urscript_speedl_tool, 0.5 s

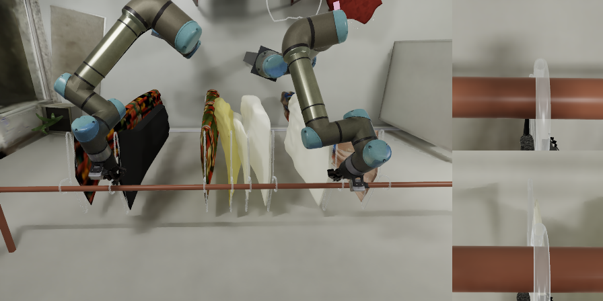R 470 967 -498, 0 74 -67, -100 -1 0, 7. L -420 964 -501, -1 47 -88, -100 0 1, 7. Camera 2011, 2 93 -36, 100 -2 0

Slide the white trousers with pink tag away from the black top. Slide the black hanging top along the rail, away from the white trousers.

speedl(in_tool([-0.004, -0.009, 0.004, 0.00, 0.00, 0.00]), a=5) # right
rq_move(254) # right
speedl(in_tool([-0.004, 0.009, 0.002, 0.00, 0.00, 0.00]), a=5) # left
rq_move(254) # left
